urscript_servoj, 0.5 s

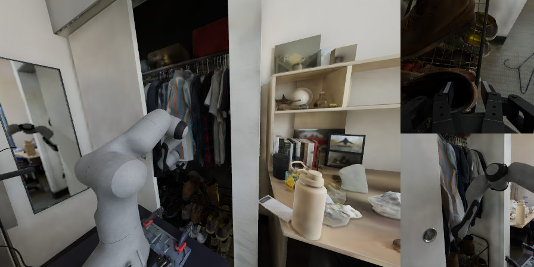R joints 4 59 28 -97 -72 124 107, 576 225 -90, 20 -43 -88, -96 -28 -7, 39. Camera -133 -413 494, 84 52 -17, 52 -85 -7
servoj([0.0691, 1.0217, 0.4843, -1.6856, -1.2589, 2.1728, 1.8623])
rq_move(138)

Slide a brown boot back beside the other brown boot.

servoj([0.0104, 0.6458, 0.3062, -2.2403, -1.8869, 2.3190, 1.8890])
rq_move(111)
